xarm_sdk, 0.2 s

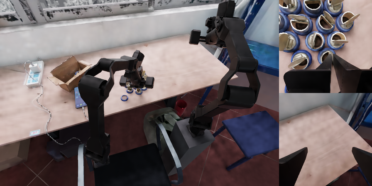R 315 -387 270, 68 -32 -66, -44 -90 -2, 86. L 317 -37 38, 18 -27 -95, -50 -85 15, 2. Camera -214 121 658, 61 -18 -77, -29 -96 0
right.set_servo_cartesian([315.2, -386.6, 270.3, -178.2, -48.6, -27.8])
right.set_gripper_position(848)
left.set_servo_cartesian([316.7, -37.4, 38.1, 171.0, -16.9, -27.5])
left.set_gripper_position(15)

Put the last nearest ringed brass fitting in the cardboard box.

right.set_gripper_position(850)
left.set_servo_cartesian([316.7, -37.4, 38.1, 171.0, -16.9, -27.6])
left.set_gripper_position(0)
